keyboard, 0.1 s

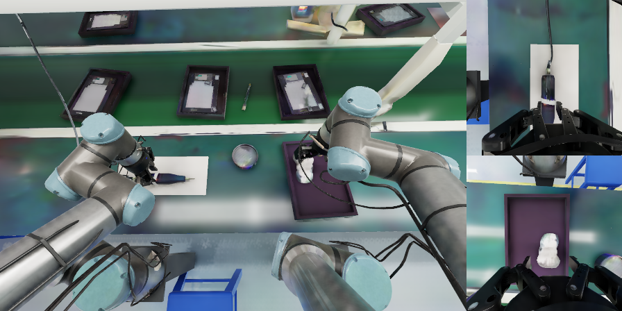R 264 650 275, 0 100 0, -100 0 -7, 87. L -304 681 235, -1 100 -1, 1 1 100, 38. Camera 753, -2 91 41, 100 2 0

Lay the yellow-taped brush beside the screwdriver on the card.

-
